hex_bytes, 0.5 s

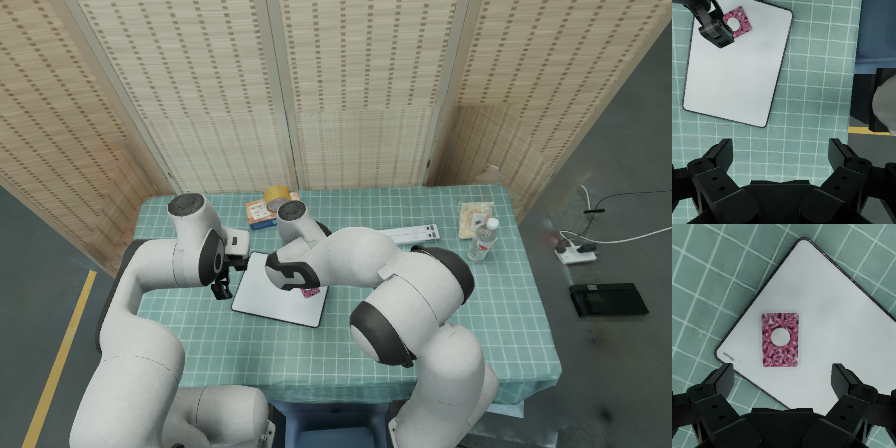R -131 1122 534, -1 100 -1, -90 -1 -44, 85. L -300 943 423, 1 100 -4, 3 -4 -100, 85. Camera 1251, -2 85 53, 100 3 0

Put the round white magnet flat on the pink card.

800800800800800800000800800800800800800000
